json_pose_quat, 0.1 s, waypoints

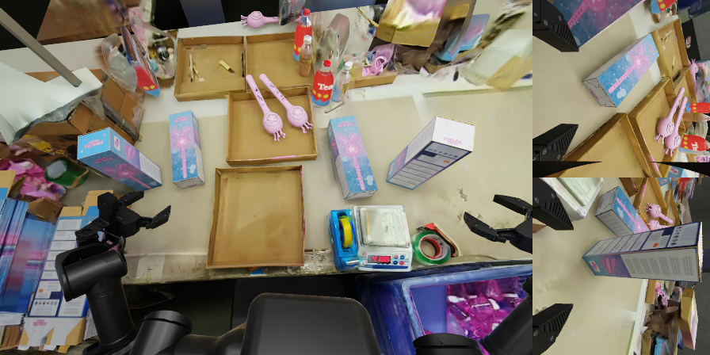R 378 -550 156, 72 40 -57, 49 -87 0, 108. L 375 460 140, 69 -26 -68, -41 -91 -6, 108. Camera 162 18 909, 36 9 -93, 4 -100 -8
{"right": {"position": [0.378, -0.550, 0.156], "rotation": [0.117, -0.856, -0.227, -0.449], "gripper": 0.108}, "left": {"position": [0.375, 0.460, 0.140], "rotation": [0.055, 0.894, -0.204, 0.396], "gripper": 0.108}}

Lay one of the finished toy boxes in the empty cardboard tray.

{"left": {"position": [0.380, 0.460, 0.170], "rotation": [0.012, 0.908, -0.303, 0.289]}}
